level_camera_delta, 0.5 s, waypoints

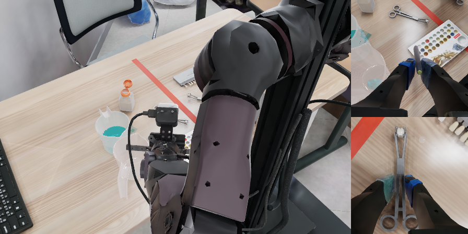R 95 731 748, -48 87 12, 25 0 97, 9. L -13 605 483, 6 58 81, 100 0 -8, 6. Camera 748, 0 74 67, 100 0 0

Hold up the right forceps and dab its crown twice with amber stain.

R510465525497522493491 L500500500501500501494
